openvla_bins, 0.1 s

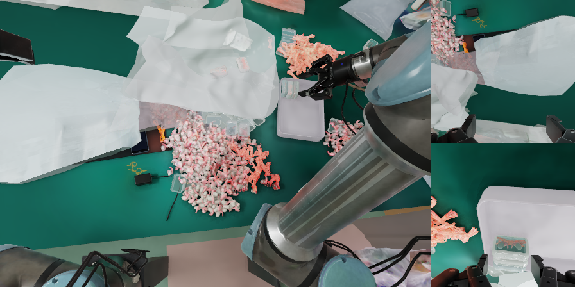R 281 -190 852, -65 13 75, -13 95 -27, 59. L -328 -131 401, -7 -13 99, -100 4 -6, 88. Camera 771, 4 -36 -93

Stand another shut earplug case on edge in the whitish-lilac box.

144 115 128 120 144 128 172 128 128 128 128 128 128 255
